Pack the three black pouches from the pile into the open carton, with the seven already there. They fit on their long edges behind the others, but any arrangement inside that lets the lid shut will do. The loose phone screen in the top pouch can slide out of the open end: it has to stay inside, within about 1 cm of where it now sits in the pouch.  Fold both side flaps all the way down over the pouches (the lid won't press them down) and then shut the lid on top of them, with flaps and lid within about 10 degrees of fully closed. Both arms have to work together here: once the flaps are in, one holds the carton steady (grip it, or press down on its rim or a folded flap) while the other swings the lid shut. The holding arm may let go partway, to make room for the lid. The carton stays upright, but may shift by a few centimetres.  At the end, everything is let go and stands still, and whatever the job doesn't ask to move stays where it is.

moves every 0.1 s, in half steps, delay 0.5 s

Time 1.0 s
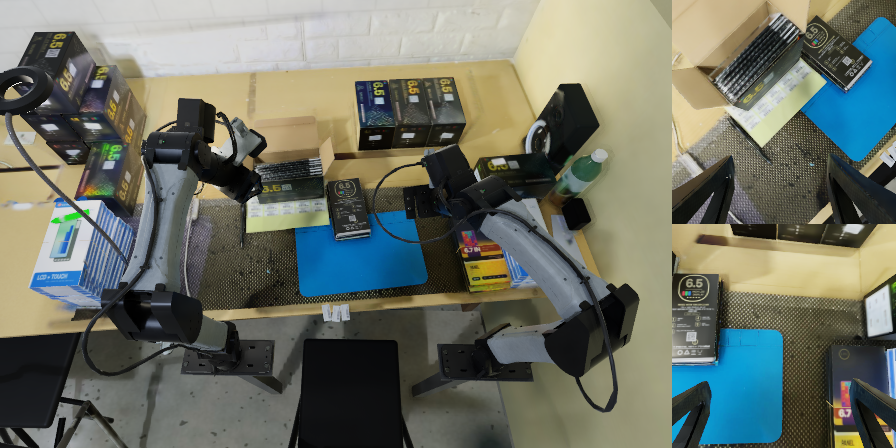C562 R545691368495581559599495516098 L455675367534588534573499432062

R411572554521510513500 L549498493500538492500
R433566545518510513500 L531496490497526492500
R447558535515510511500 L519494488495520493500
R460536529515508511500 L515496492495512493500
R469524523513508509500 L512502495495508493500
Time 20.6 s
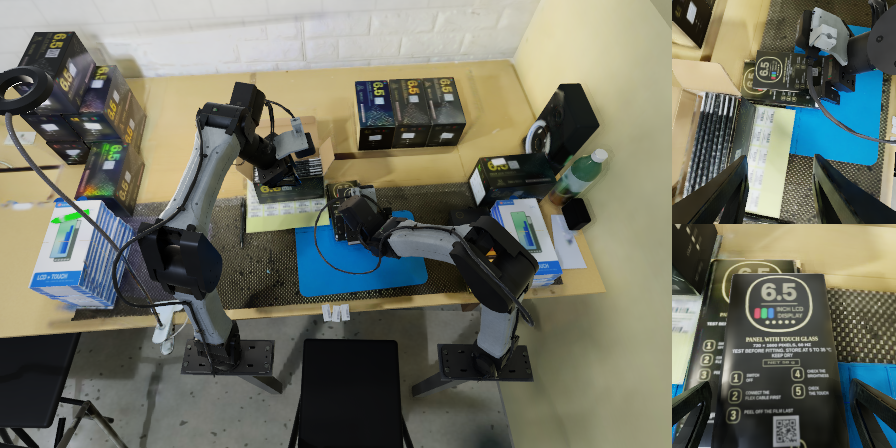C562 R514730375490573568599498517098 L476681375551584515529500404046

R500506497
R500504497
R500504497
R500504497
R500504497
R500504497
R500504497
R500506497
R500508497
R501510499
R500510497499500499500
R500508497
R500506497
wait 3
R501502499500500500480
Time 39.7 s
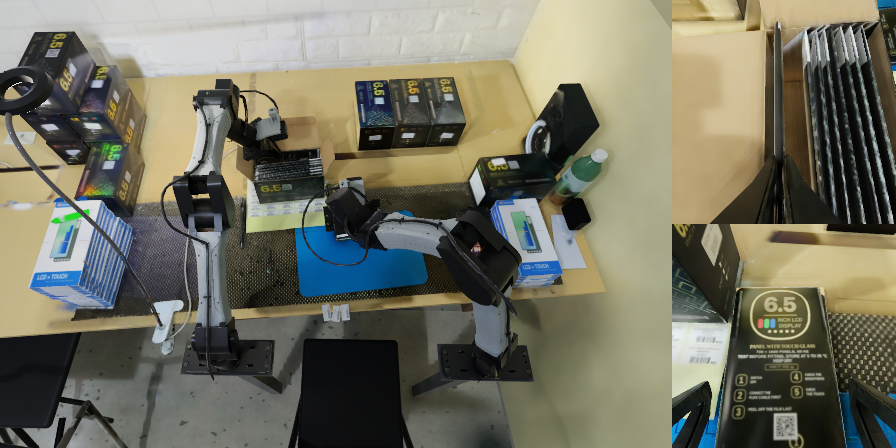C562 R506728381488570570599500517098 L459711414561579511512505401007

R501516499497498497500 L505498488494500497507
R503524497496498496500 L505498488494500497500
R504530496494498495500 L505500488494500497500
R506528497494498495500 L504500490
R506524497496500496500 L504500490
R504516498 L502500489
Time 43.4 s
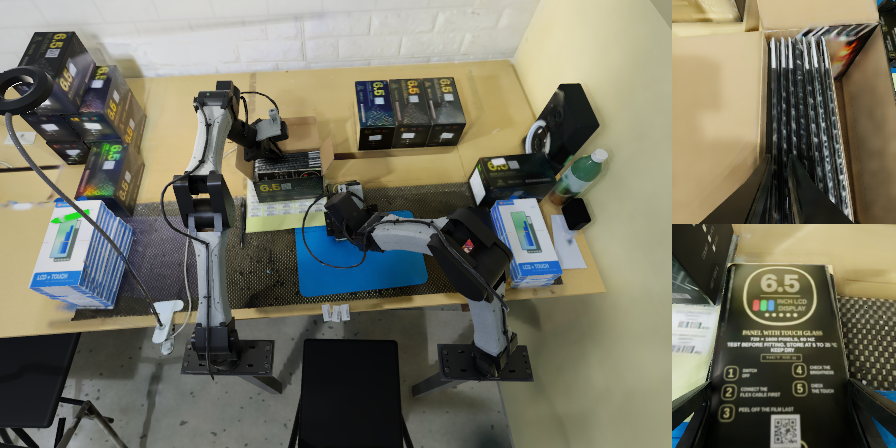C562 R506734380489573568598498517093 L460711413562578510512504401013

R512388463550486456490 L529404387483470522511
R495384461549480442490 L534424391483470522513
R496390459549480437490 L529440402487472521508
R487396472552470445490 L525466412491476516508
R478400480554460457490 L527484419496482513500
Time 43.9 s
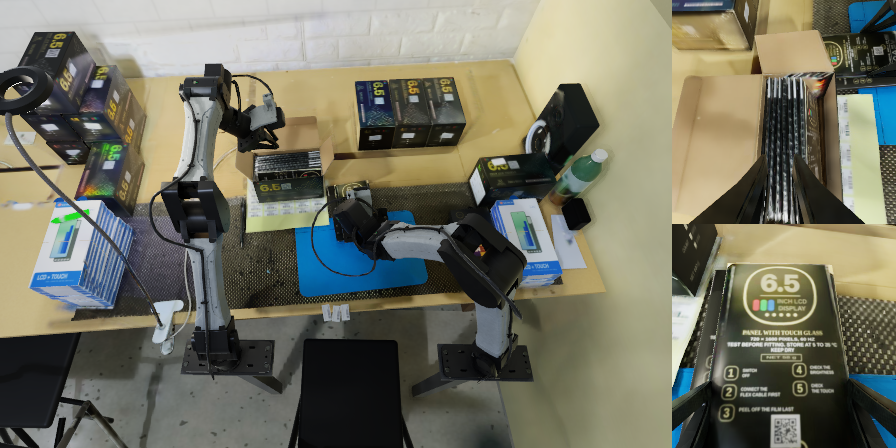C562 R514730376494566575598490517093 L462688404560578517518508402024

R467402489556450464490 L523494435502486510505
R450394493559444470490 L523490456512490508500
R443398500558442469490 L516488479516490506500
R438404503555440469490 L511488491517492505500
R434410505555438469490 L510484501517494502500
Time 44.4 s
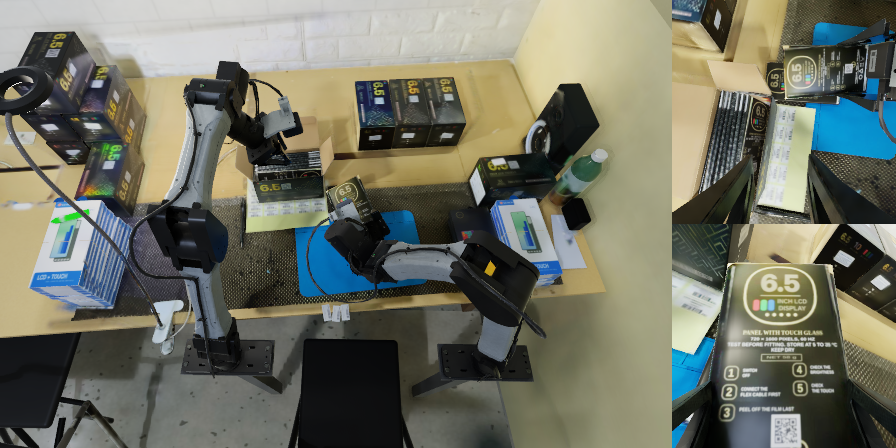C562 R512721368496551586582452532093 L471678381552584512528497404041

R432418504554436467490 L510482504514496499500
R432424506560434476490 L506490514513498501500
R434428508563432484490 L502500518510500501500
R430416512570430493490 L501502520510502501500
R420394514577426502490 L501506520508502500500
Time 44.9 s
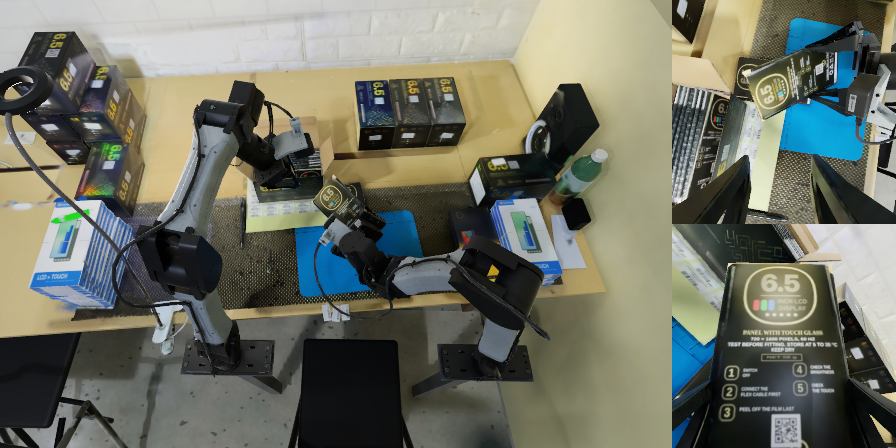C562 R505715367475534591550424542093 L476679371551585512530495405043

R417384511580424504490 L501508520507502501500
R417378509583422507490 L502508518507502501500
R422380500576430509490 L504508520507502501500
R433392491568436508490 L504508520507502501500
R445408480558448507490 L504508520507502501500
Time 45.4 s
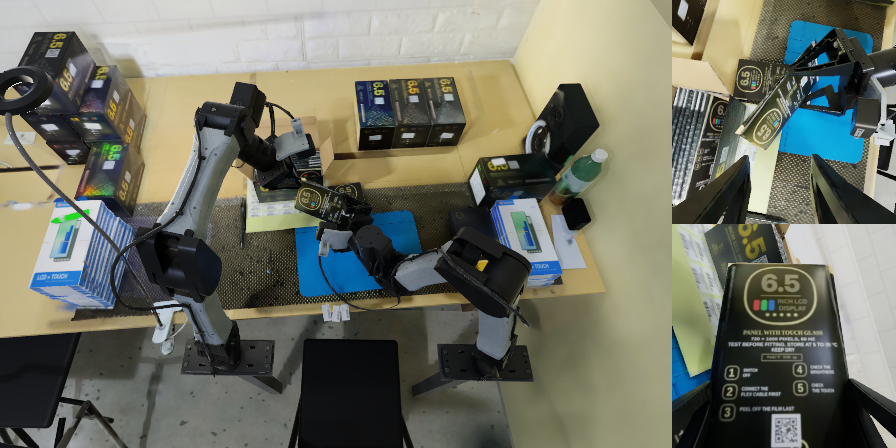C562 R497713372447519582521408534093 L476679371551585513530496405043

R456420477550458507490 L502508518507502501500
R469432478539470508490 L504508520507502501500
R476438481532478510490 L502508515507502501500
R482448478523484510490 L502508513
R485458475516486512490 L502508513
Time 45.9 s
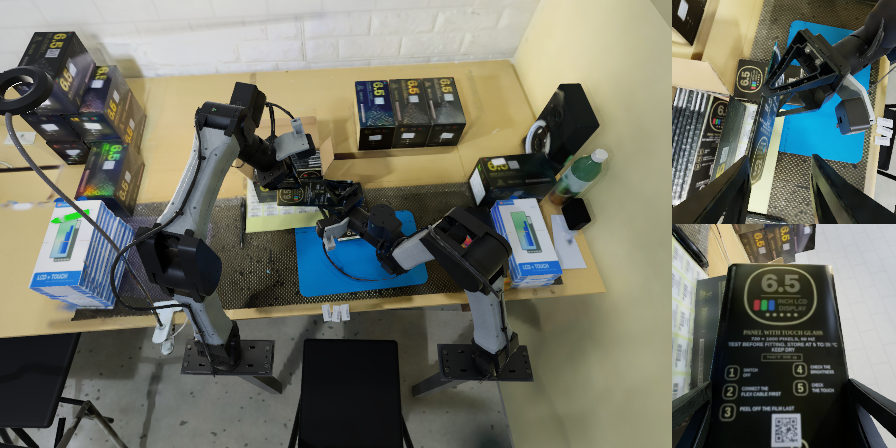C562 R487705378420499560510401512093 L476679371551585513530496405043

R486462477513490512490 L502504513
R489464477511492512490 L502504513
R489476482506494508490 L501504511
R494486486502496504490 L501504511
R494486489503498506490 L501504511
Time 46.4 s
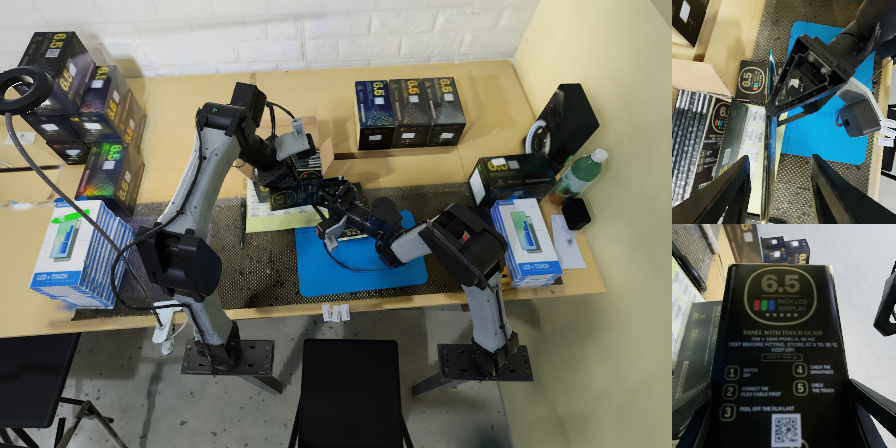C562 R484703377413496549508400506093 L476679372552585513530497405043

R494486486503496506490 L502504510
R494484486503496506490 L502504510
R494484486503496506490 L502504510
R492484485503496506490 L501504511
R492484485503496506490 L501504511
R494484486503496506490 L499504510
R492484488503496506490 L500504508
R494484486503496506490 L500504508
R492484485503496506490 L500504508
R494484486503496506490 L500504508
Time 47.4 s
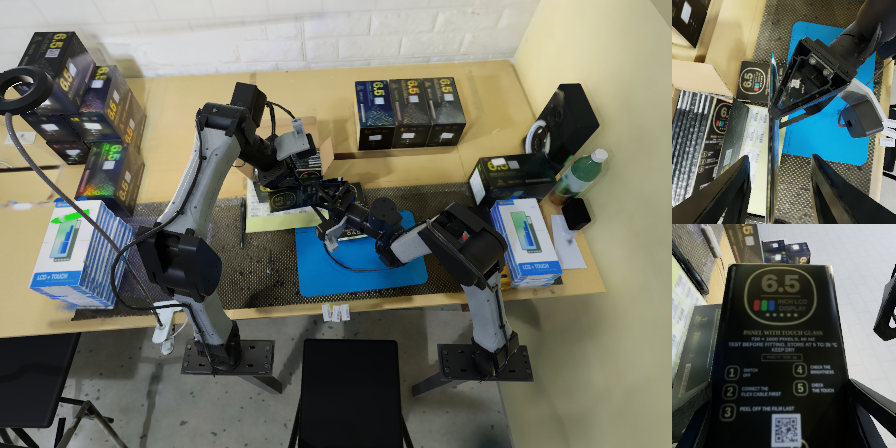C562 R484704376413496549508400506093 L476679373552584514529498404043

R494484486503496506490 L500504508
R494484486503496506490 L500504508
R492484485503496506490 L499504507
R492484485503496506490 L499504504
R495484490503498506490 L497504503
R495484490503498506490 L499502501
R495484490503498506490
R495484490503498506490
R495484490503498506490 L496502502
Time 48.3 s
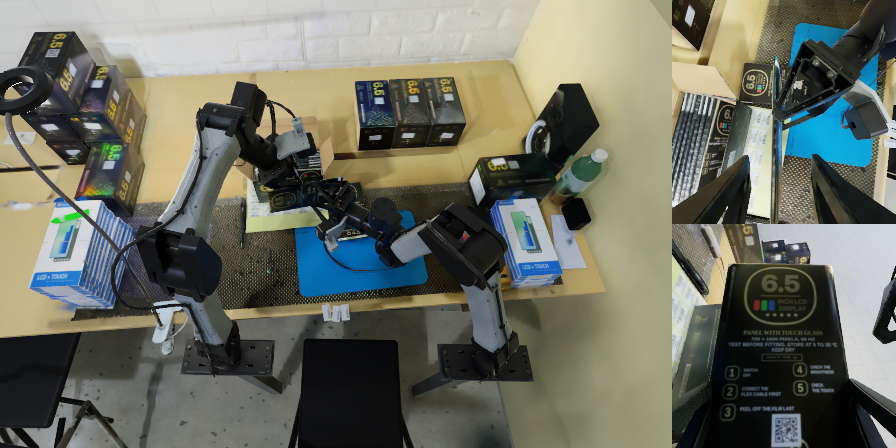C562 R484704376413496549508400506093 L477679374552584515529499404043

R495486490503498506490 L496502502
R495486490503498506490
R497486492503498506490
R498486493
R500488494
R500488494
R500488494
R500488494
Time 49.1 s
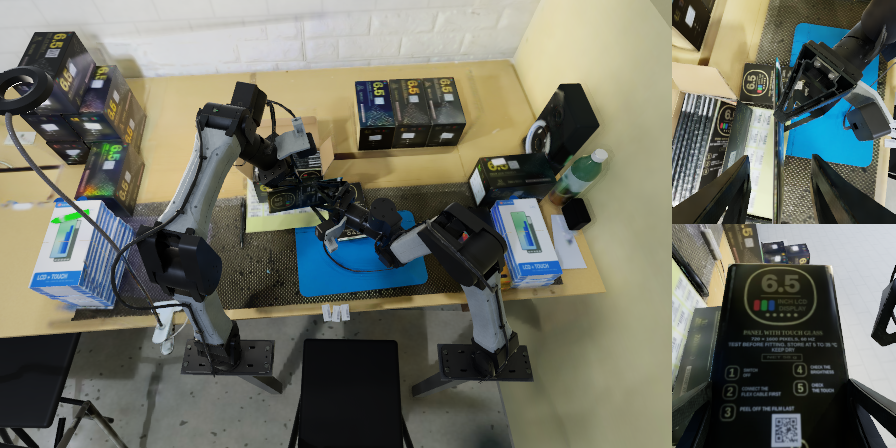C562 R483704376413496548508401507093 L477680374552584515529499404043

R500488494
R500490494
R498492496
R500494497
R499496499
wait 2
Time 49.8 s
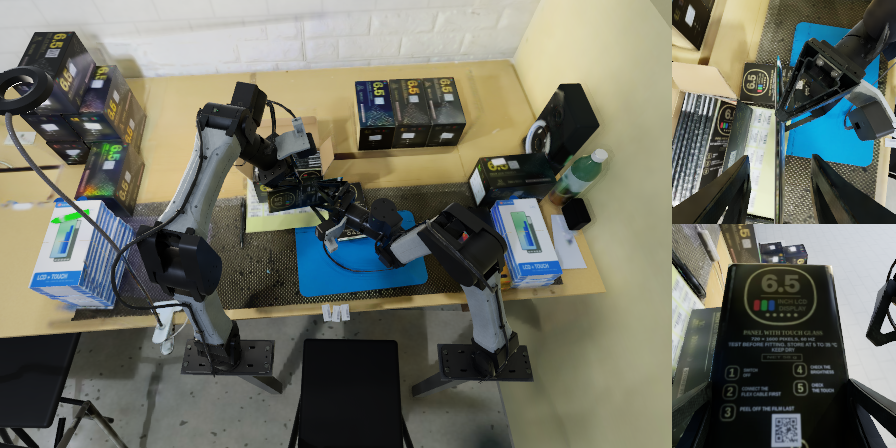C562 R483703376413494548510401506093 L476680374552584515529499404043

hold
L494516503496494504500
L489530506495490509500
L494530503497492506494
L501522499503498500494
L504516498507500495492
L506508500508500494495
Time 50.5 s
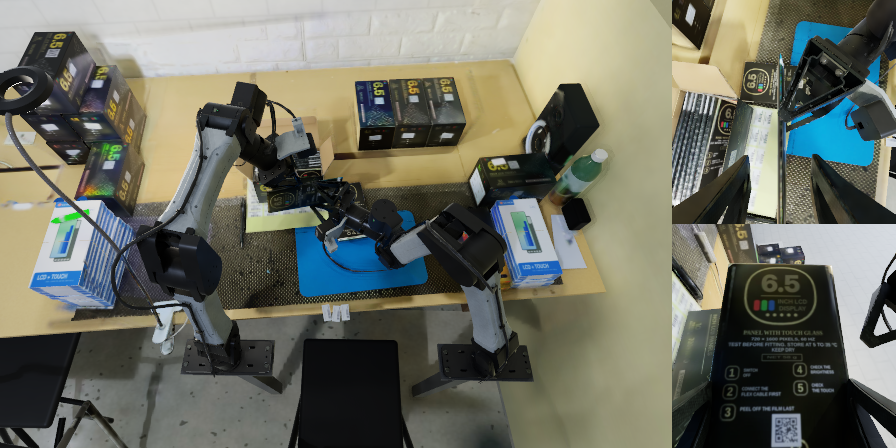C562 R483702375413493548510401505093 L476680374551585515529500404043

L506494500512502492495
L507480501514502491500
L507482501510502492500
L507486501507502493500
L508488500505502494500
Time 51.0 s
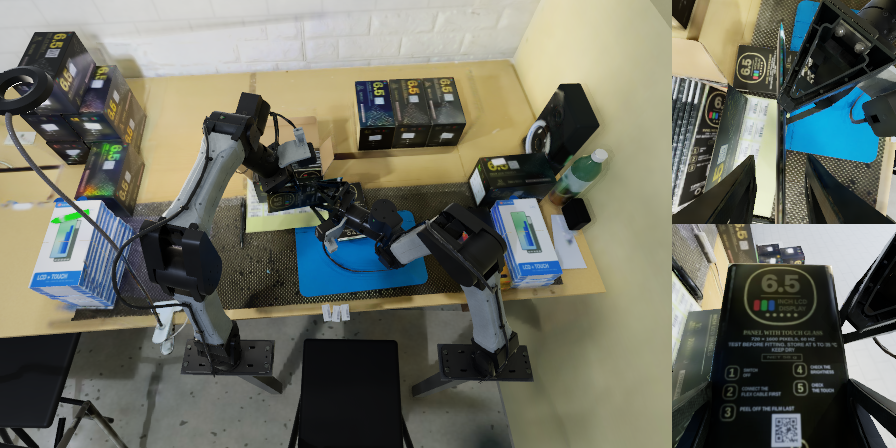C562 R483702375413493548510401505093 L475690373548587511531496405034

L508492497503502494500
L508490497503502494500
L507492498501500493500
L507490498501500493500
L508490497500502494500
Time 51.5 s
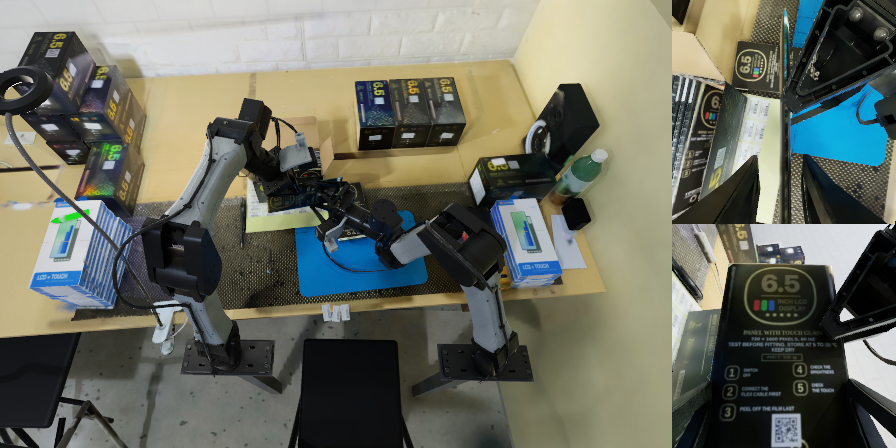C562 R483702375413493548510401505093 L475692374548587513530497405032

L508490497500502494500
L508490497501502493500
L508490497500502494500
L508490497500502494500
L508490497500502494500
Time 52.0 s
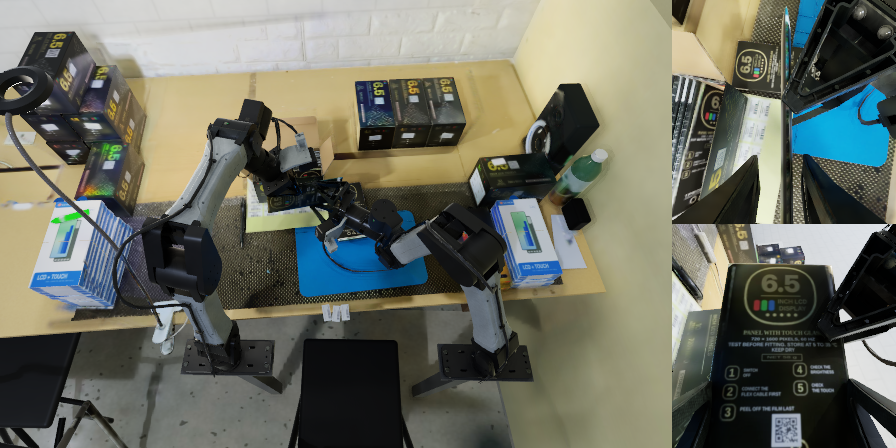C562 R483702375413493548510401505093 L475693374548587513530497405032

L508490497500500494500
L508490497500500494500
L508490497500500494500
L506490497500500494500
L506490497500500494500
L506490497
L508490497
L508490497500500494469
L506490497500500494469
L504490498501500496489
L503490503503500497494
L503490503503500497494
L504490501503500497494
R499500499501498499514 L504490501
R500500497501498499507 L503490503
R500500497501498499505 L503490503
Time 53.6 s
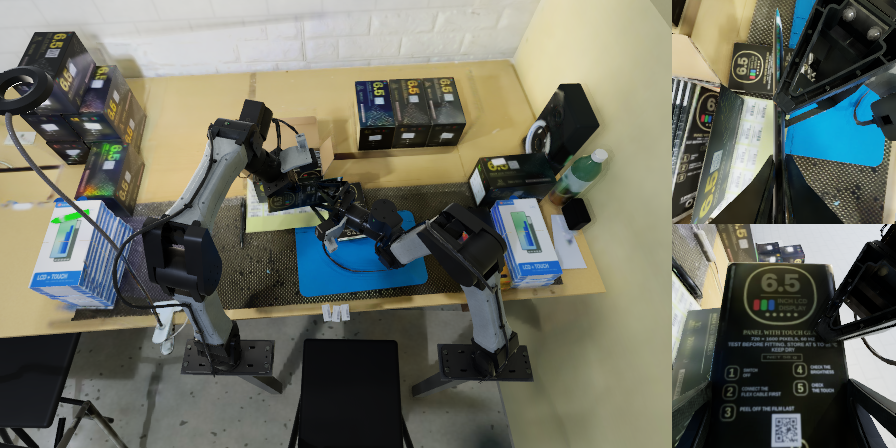C562 R483702375413493549511401506093 L476693374549587511529496404007

L503490503
L504490501
L503490503
R514478491503502503500 L504490501
R524458479509502505500 L503490503
R541472478499514501500 L504490501
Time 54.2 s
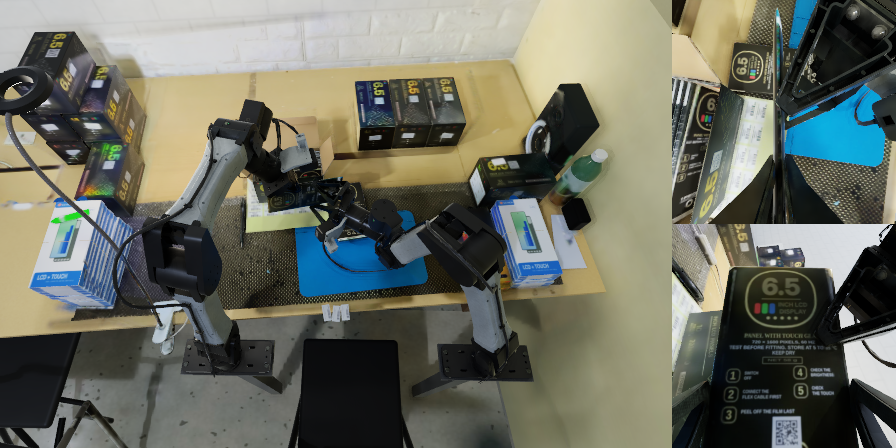C562 R483702375412493547510401506098 L476693374549587511529496404007

R552488485490524496500 L503490503
R552496493481534497500 L486472506507506507494
R550506502473540494500 L469452507511512518494
R547516507466544493500 L457424518520522526494
R549520509461546492500 L444414520523530531494
R552526511460548491500 L444428530525524541494
R556532513457548491500 L445444537525516547494
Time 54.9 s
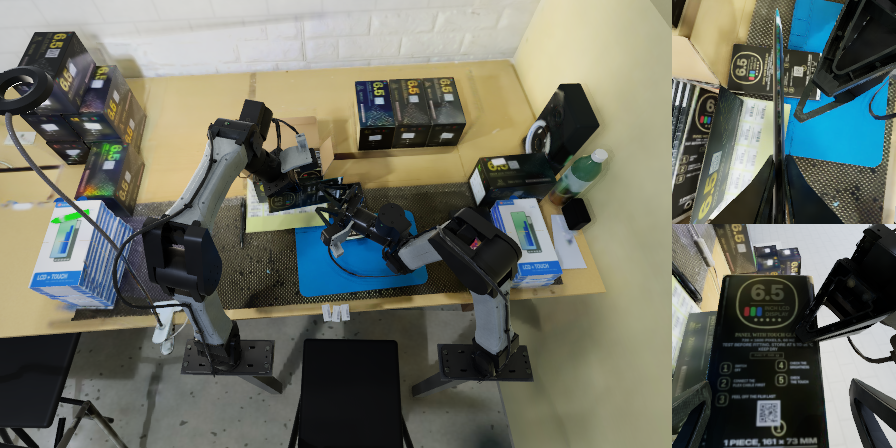C562 R488697370414494551511401506098 L476692374549586511529496404008

R548522516463544493500 L456478549519508533494
R541514518467540495500 L464500561514502515494
R533514517474532496500 L471530541499502504494
R529510515480526498500 L472546526492502500494
R525510514486522498500 L479532514494502497494
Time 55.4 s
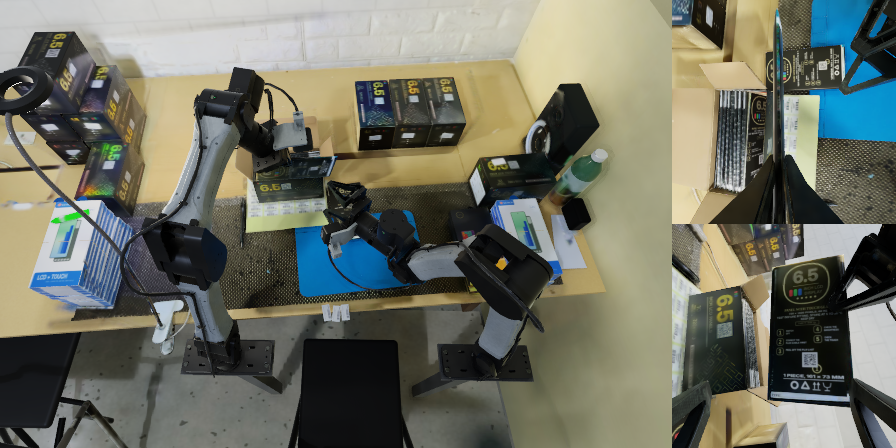C562 R494694369427505568512403520098 L470675383538589525515520403008

R522512509489518498500 L490522508497504494494
R512514505490510499500 L499512507500504494494
R503516503493504502500 L502508507
R501516501 L502506507
R499516501496502502500 L500506506
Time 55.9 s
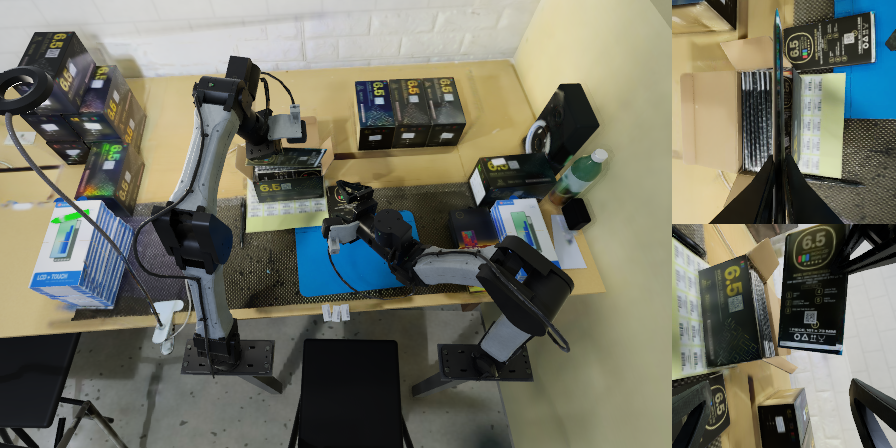C562 R498697369438518576512406531098 L465680390533591524513521403008

R504526504494504497500 L500502506
R507538504491506492500 L500500506
R507536504493506493500 L499500504
R507536504493506493500 L499500504
R507534504493506493500 L499500504
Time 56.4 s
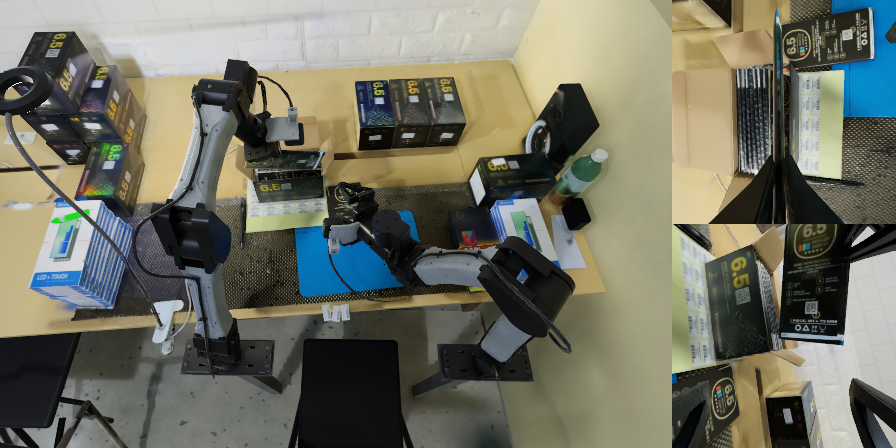C562 R499698369439520577512407534098 L465681390534591523512520403008

R507534504491506495500 L499500504
R507534504491506495500 L499500504
R507534504493506493500 L499500504
R507534504493506493500 L499502504
R506532503493506493500 L499502504
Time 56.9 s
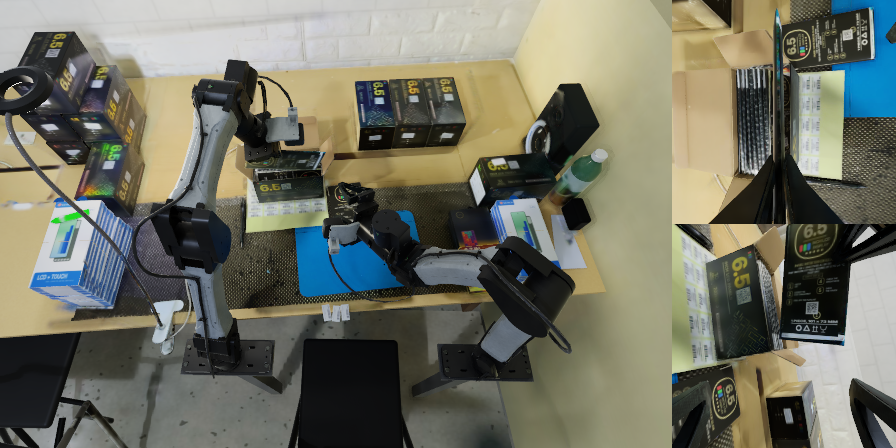C562 R499699369439521577512407534098 L465681390535591523511520403008

R507532504493506493500
R507532504494506495500
R506530505494506495500
R507530504494506495500
R507530504494506495500
R509530505494506495500
R506530505494506495500
R506530505494506495500
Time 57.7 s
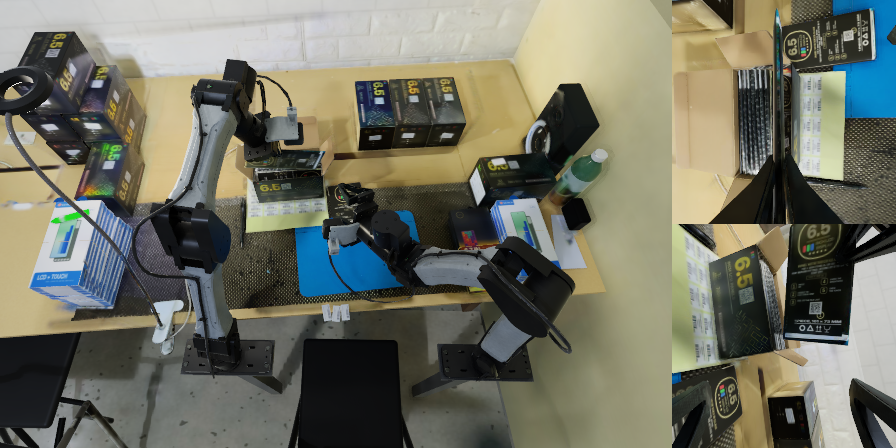C562 R499699369439521577511407535098 L465681391535591523511521403008

R506530505494506495500
R512532516487518499500 L501508501497500500494
R518534527480530504500 L502516504494500500494
R521538530471540514500 L502530510492500500494
R519532530466546526500 L501536511490500502494
R519532530464550534500 L502536510490500502494
R520536529461552537500 L500532508492500500494
R523538529461554537500 L502522507493500502494
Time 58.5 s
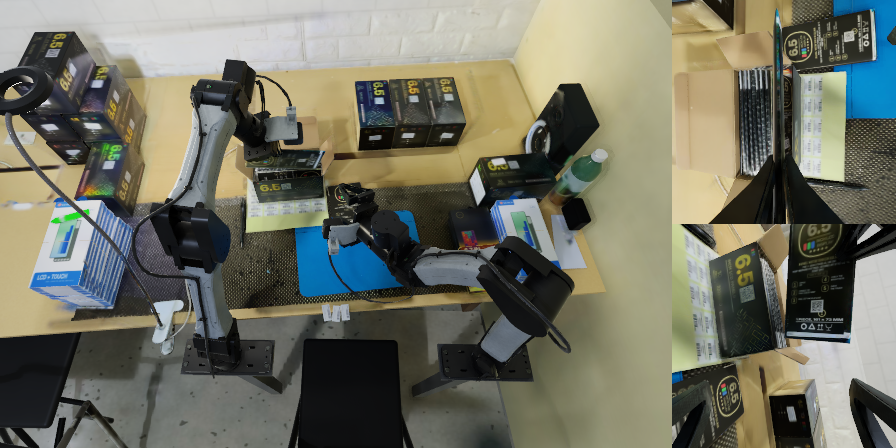C562 R500701369442524578513408538098 L465682391536591523511520403008

R527538527461554537500 L500516506
R525540526460554539500 L506510505499500499494
R527542524460554539500 L510500504501502496494
R531544525459556536500 L516502506501504490494
R537548528459558536500 L519506506501506487494
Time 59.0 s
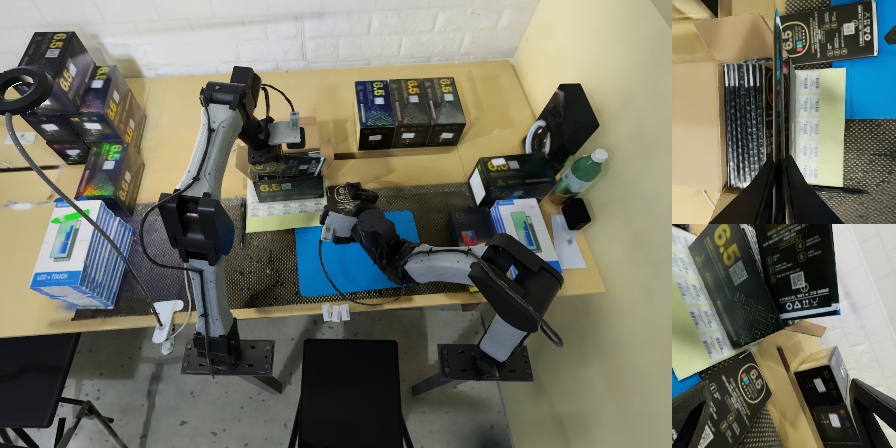C562 R501705373458531585540422548098 L465691393535592516511513401008

R532550524457554536500 L512512505499506483494
R529554521454552536500 L502516504498504482494
R526556516454550536500 L500516506497504479494
R529556515452550535500 L500512506496506478494
R530558511452550535500 L499522504496506480494
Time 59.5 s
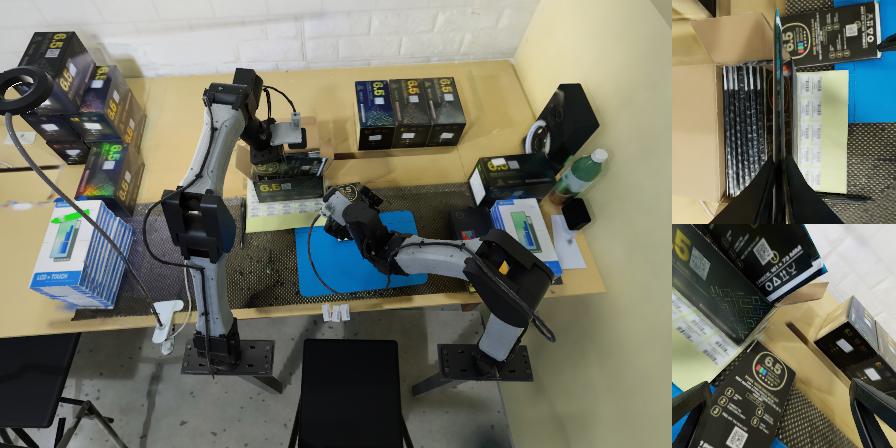C562 R503708377473542586571448548098 L467692395538591515510512401008

R530556508451550534500 L500534503496504480494
R529566510456544528500 L499546501493504483494
R530576511461538522500 L499552504493504483494
R526588504472526513500 L499552510493504483494
R517588496483514507500 L496560513491502483494
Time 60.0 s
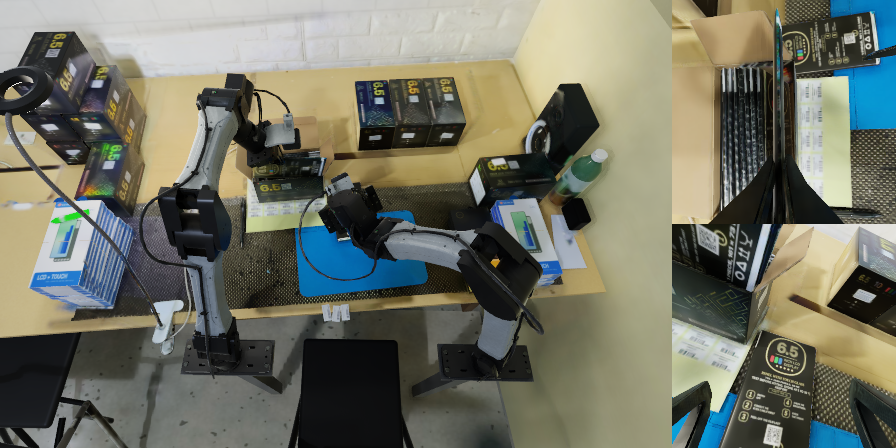C562 R504713380482557580592480534098 L464696396548587513511509401008

R510570495490508502500 L498532514504502487494
R510558495494506500500 L498502514519502493494
R508546500 L499484516527502497494
R510538501 L498472520531502501494
R513536501 L498466517527502503494
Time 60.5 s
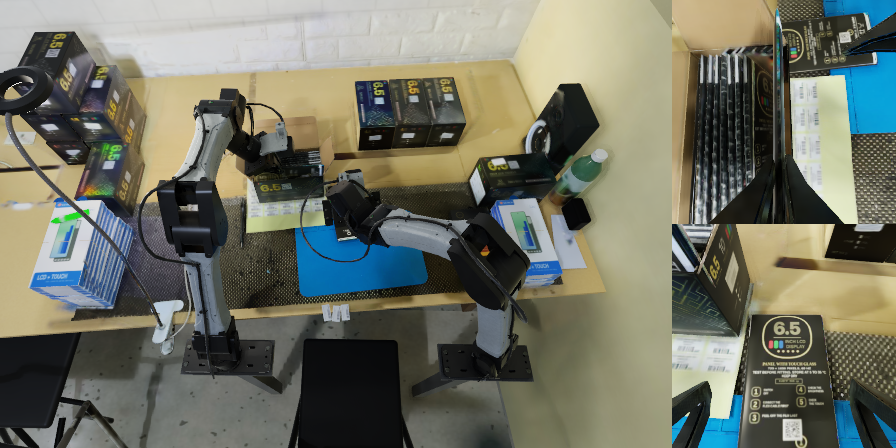C562 R505722381487569572598501518098 L463707395557582506510500401007

R514534499497502494500 L498468517524502503494
R514536499497502494500 L498478517519502503494
R514534499497502494500 L498490514516502503494
R515534498495502493500 L498494511511502502494
R515534498495502493500 L498496511510502504494
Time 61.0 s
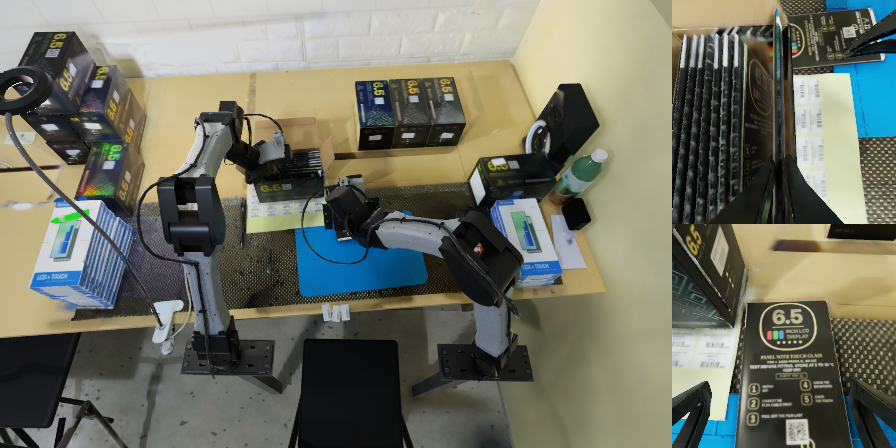C562 R505725381486569571599503516098 L463712395560580508510502401007

R515534498495502493500 L499494510507502504494
R515534498495502493500 L499494510507502504494
R515534498495502493500 L499494510507502504494
R515534498495502493500 L499494510507502504494
R514530499497502494500 L499494510507502504494
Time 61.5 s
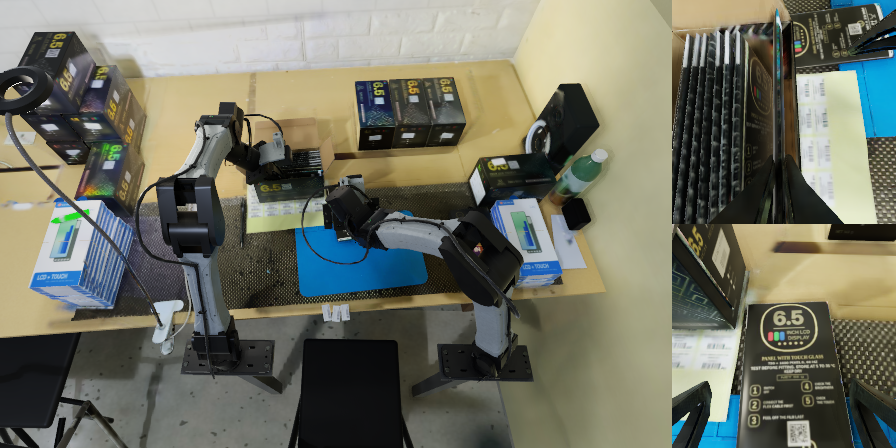C562 R505725381486568572599503516098 L463713396560579510510504401007

R508520500 L499494510507502504494
R504506501 L498494509507502504494
R502498504 L498494509506500503494
R502498504 L498494509506500503494
L499496507506500503494
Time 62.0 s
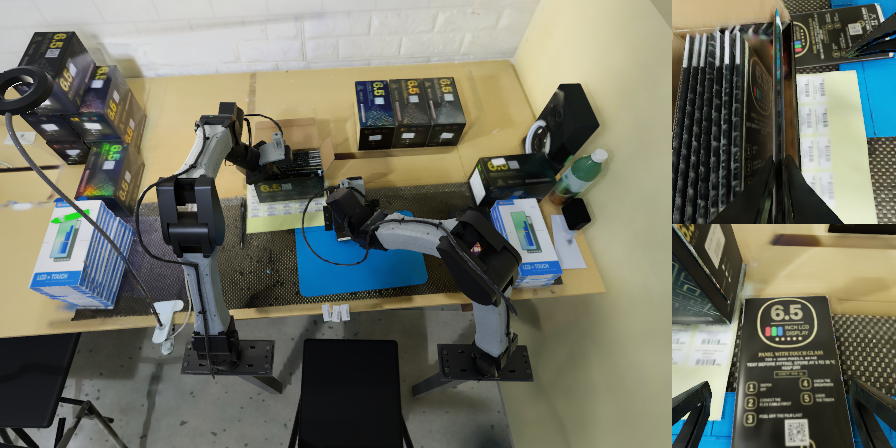C562 R506729380488570570599501516098 L462713396560579510510504401007

L499496507506500503494
L499496507506500503494
L499496507506500503494
L498494509506500503494
L497496506
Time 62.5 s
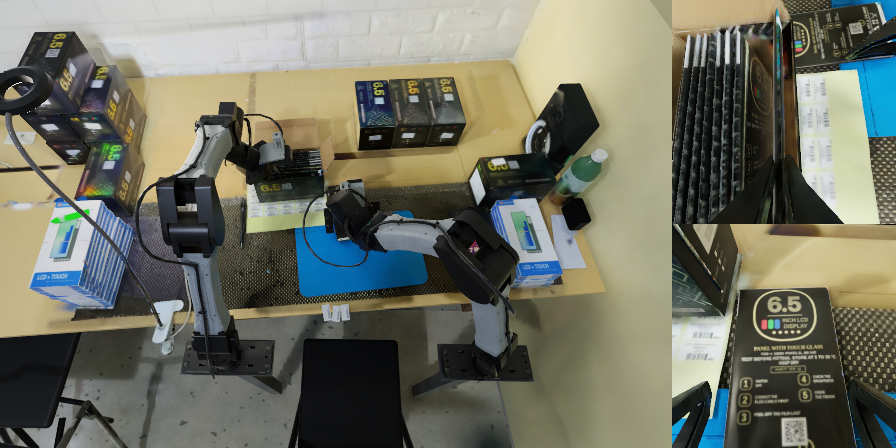C562 R506730380488570570599501516098 L462713396560579510510505401007

L497496506
L499494504
L499494504
L499496504
L497496503
L497494503
L500494503
L500494503
L500494503
L497494503
R507482507503498500500 L497494503503500503514
R513462512507496501500 L497494503503500503506
R510476507504494498500 L499496501
R501488501503492497500 L500496492
R490486496503494503500 L501496487493498499500
R488488495502496504500 L499496486493498499500
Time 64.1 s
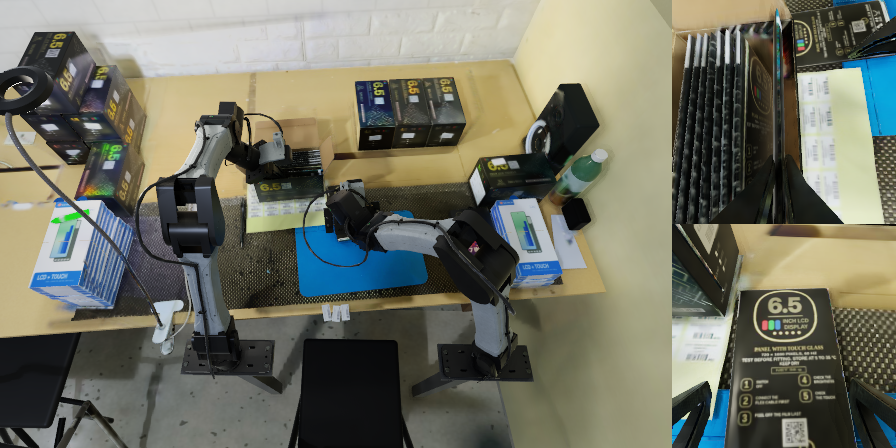C562 R506730380488570570599501516098 L462713397559580511510507401009

R488492495 L499496486493498499500
R488492495500498506500 L501496487493498499500
R488492495 L502496486493498499500
R491492495 L502496486493498499500
R491492495 L501496487493498499500
